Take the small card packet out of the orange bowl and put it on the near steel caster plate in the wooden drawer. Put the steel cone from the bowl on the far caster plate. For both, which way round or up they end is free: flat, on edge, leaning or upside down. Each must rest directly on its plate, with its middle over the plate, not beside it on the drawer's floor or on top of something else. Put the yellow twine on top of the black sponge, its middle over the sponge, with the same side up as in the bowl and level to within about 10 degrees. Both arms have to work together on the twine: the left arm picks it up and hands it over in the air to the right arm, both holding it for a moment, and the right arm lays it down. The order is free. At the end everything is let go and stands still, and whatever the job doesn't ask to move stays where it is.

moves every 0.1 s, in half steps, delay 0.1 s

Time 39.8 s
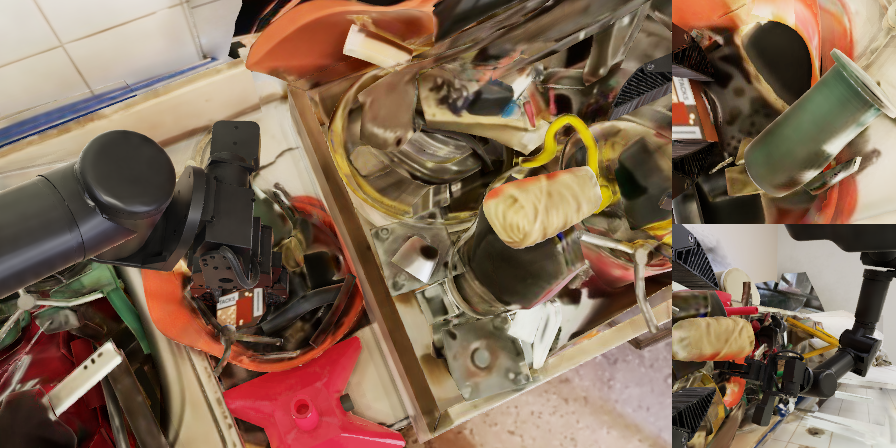C568 R561625315410526466465500594084e636587257 L471695305495600496600505500055e417596262

L504502499500500500460
L504502499500500500460
L504500499
L504500499
L504502499
L504502499
L504500499
L504500499
L504502499
L504502499
L504500499
L504500499
L504502499
L504502499
L504500499
L503482505
L501464511
L502432517502506499490
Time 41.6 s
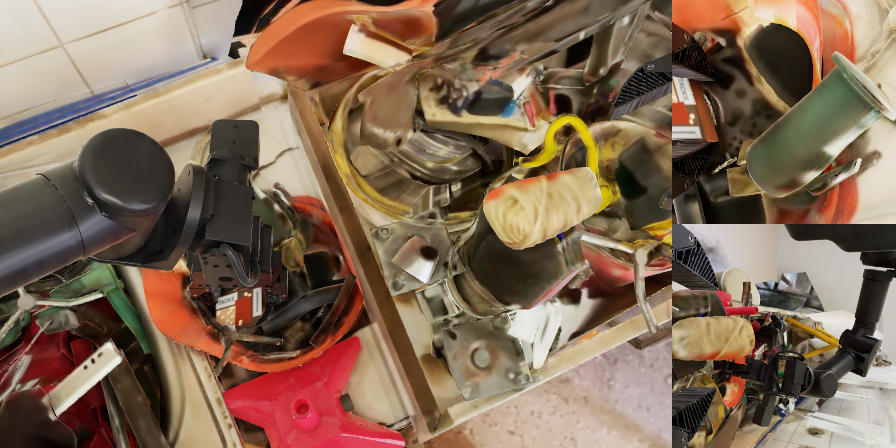C568 R561625315410526466465500594084e636587257 L471694305494600495600506500055e417595262

L502410517505508497490
L503396511509514496490
L506390502512518495490
L512388495512522493490
L516388494512524493490
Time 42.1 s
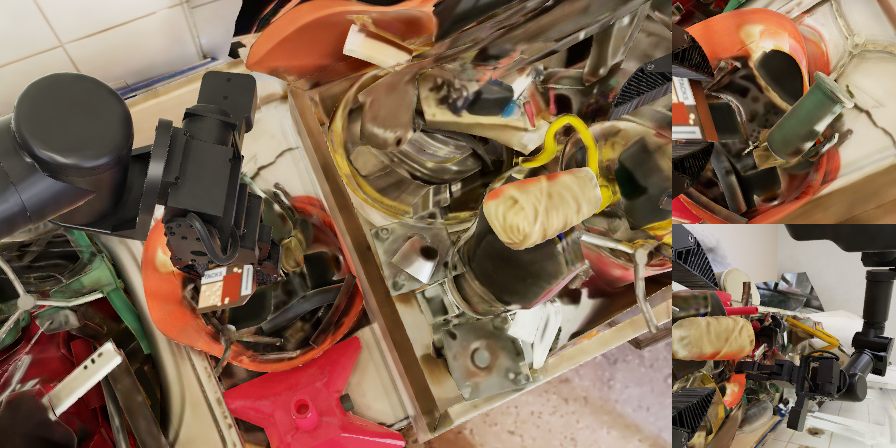C568 R561625315410526466465500594084e636587257 L471671306497600501599503489055e412584261

L541400486512526493490
L561412479514526493490
L571442473510524494490e512456509
L571464475510520494490e521462516
L565478473509516498490
